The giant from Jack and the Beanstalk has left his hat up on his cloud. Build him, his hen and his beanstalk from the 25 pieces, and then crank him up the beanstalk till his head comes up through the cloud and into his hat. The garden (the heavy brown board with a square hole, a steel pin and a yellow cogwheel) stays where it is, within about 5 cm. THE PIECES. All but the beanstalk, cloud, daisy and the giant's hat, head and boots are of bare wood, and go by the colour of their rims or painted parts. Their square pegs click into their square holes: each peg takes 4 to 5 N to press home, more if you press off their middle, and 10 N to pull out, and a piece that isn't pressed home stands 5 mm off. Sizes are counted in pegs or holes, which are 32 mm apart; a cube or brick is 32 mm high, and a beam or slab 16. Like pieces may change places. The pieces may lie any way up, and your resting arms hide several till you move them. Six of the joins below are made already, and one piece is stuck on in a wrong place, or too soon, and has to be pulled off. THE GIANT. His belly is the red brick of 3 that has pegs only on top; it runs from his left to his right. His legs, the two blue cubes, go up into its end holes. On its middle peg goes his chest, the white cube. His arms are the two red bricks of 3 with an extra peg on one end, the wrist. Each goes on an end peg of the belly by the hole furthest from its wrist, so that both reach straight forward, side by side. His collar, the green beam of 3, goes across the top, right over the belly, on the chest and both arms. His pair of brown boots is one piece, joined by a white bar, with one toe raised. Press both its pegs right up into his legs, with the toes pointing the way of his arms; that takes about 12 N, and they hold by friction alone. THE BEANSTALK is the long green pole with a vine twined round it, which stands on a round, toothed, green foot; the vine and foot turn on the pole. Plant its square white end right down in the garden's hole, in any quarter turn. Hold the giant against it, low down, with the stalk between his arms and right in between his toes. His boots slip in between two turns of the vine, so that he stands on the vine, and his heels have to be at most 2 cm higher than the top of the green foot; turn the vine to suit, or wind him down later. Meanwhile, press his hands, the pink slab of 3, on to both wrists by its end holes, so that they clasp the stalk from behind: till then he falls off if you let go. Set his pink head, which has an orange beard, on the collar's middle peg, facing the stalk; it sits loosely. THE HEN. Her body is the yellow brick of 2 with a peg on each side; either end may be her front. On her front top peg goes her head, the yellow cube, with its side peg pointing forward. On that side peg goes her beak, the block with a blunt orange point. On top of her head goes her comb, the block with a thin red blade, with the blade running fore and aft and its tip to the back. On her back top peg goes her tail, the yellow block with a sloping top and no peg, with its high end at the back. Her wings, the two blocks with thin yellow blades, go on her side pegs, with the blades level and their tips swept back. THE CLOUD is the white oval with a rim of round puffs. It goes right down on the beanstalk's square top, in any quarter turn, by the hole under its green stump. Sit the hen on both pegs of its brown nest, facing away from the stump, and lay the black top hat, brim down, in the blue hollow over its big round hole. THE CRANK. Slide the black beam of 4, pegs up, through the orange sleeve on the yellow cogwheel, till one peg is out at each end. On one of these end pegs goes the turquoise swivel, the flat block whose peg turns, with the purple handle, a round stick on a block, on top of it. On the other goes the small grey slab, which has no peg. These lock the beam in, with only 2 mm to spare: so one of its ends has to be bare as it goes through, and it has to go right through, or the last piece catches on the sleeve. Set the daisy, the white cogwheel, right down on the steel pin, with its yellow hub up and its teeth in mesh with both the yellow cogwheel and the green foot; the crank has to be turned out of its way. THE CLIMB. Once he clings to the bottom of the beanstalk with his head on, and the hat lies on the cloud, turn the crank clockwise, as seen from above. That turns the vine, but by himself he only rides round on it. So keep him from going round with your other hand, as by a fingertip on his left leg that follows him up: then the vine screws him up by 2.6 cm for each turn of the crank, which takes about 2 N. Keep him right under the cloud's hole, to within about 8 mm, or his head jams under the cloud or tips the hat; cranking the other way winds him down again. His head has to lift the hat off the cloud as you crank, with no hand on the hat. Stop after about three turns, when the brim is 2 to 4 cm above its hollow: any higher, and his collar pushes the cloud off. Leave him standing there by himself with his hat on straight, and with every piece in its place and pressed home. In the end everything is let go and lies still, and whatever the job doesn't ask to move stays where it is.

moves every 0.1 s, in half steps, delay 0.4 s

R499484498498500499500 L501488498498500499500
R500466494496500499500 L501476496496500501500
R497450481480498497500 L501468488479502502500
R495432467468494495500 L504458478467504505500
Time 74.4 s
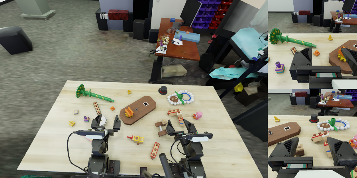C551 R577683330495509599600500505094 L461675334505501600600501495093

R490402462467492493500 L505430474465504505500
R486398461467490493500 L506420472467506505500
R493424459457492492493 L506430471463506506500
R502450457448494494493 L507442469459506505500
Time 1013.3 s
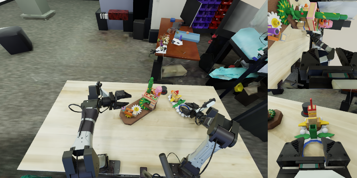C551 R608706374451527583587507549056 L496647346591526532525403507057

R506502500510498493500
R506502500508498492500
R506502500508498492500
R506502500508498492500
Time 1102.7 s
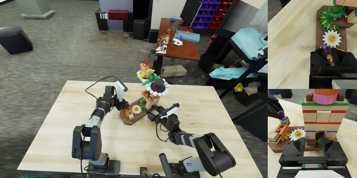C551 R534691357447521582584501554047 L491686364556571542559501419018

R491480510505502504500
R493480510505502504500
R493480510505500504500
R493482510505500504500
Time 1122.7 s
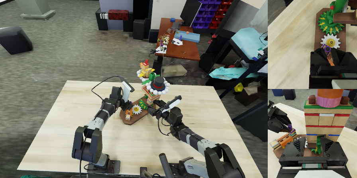C551 R533676360444519580582500557047 L499686364551573546561507421018

R503496503 L528502437490504493500
R503496503 L518504435488504492500
R503496503 L510504434489504495500
R503496503 L501504438489502495500
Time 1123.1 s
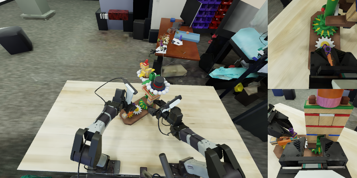C551 R533675360444519580582500557047 L505686360553571546560507420018

R503496503 L496504439488502497500
R503496503 L491504443488502497500
R503496503 L487504449490502497500
R503496503 L482504453491504495500
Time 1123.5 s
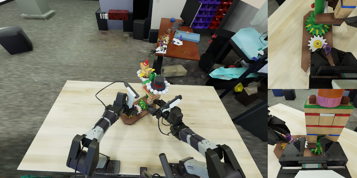C551 R533675360444519580582500557047 L507686352556570544558505419018

R503496503 L479504455491504495500
R503496503 L476504460493506494500
R503496503 L475504464493506496500
R503496503 L475504472495508496500
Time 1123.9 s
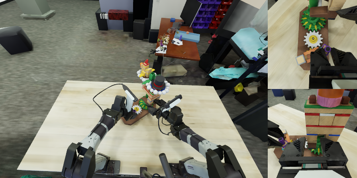C551 R533674360444519580582500557047 L505686345556571543558503419018

R504496501 L474502476495508496500
R504496501 L471502484495508496500
R503496503 L470502489497506497500
R503496503 L471500498499506498500
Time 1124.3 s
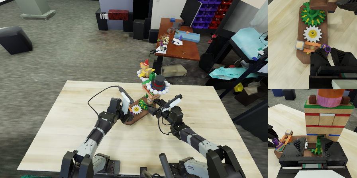C551 R533673360444519580582500557047 L500686341556571542558502419018

R503496503 L469500506
R503496503 L469500514498504499500
R503496503 L469500522
R503496503 L474498532498502499500
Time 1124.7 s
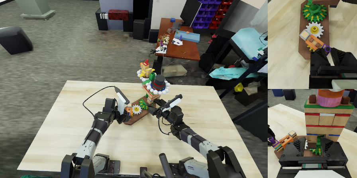C551 R533673360444519580582500557047 L494686341557571542558501418018

R503496503 L475498539
R503496503 L479498546502500501500
R505496504 L481498553
R503496503 L488498557502498501500
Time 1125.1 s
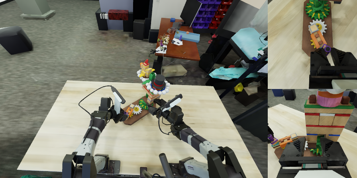C551 R533672360444519580582500557047 L489686342558570541558501418018

R503496503 L495498557
R503496503 L499498548
R503496503 L502498544
R503496503 L505498541
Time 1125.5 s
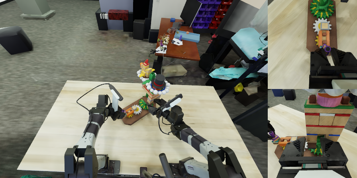C551 R533672360444519580582500557047 L485686347557571541559500419018

R503496503 L509498542
R505496504 L509498542
R503494503 L513498541
R503494503 L513498541
